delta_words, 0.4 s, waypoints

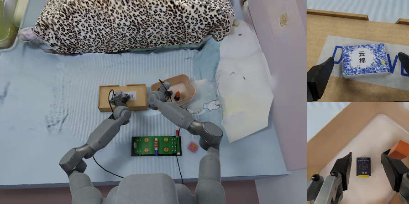R 90 1295 661, 29 79 55, 89 0 -46, 45. L -247 1314 626, -20 70 69, 96 0 29, 86. Camera 1418, -1 91 40, 100 1 0

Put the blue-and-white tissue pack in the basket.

R right 8 up 37 near 24 tipnear 3 ccw 3 tipleft 3 close 9 L left 2 down 1 tipaway 0 close 69
